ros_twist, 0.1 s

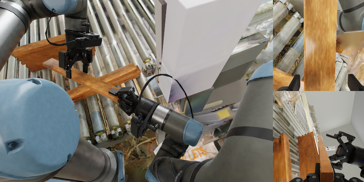R 298 211 242, 25 97 -1, 30 -7 95, 17. L 348 385 245, -61 7 -79, -76 20 61, 81. Camera 67 -10 743, 45 24 -86, 27 -96 -13

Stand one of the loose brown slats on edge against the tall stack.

right_twist: {linear: {x: 0.000, y: 0.000, z: 0.000}, angular: {x: -0.18, y: -0.65, z: -0.01}}
right_gripper: {position: 0.000}
left_twist: {linear: {x: 0.002, y: -0.002, z: 0.007}, angular: {x: 0.07, y: 0.18, z: -0.02}}
left_gripper: {position: 0.081}
